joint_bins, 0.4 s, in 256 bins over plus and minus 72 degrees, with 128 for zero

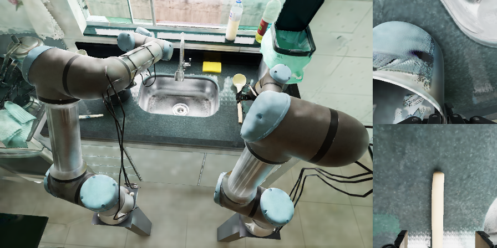R joints 72 -84 126 -143 -76 -15, 519 -263 89, 26 17 -95, 0 98 18, 85. L joints 76 -60 85 -79 -74 -163, 535 376 101, -48 42 -77, -62 -79 -4, 8. Camera -167 6 968, 52 2 -85, 7 -100 2

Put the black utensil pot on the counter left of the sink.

129 131 129 124 128 129 146 128 128 128 128 128 128 117
